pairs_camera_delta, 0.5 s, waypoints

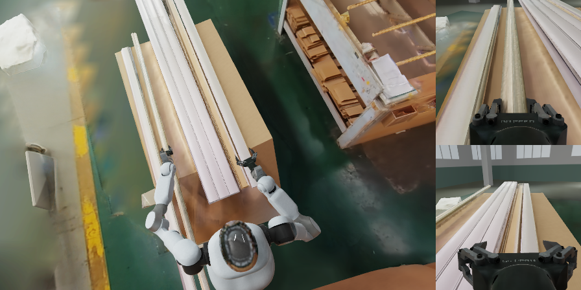R 157 40 1608, -41 -66 63, 89 -44 12, 102. L -393 12 1846, -23 -51 83, 94 -33 6, 43. Camera 1750, -6 -38 -92

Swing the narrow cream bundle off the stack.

R: position x=+0 y=+0 z=+0 rotation rx=+0.0 ry=+0.1 rz=+0.0 | L: position x=-3 y=+22 z=+48 rotation rx=-0.8 ry=-0.5 rz=-0.4 grip=-43
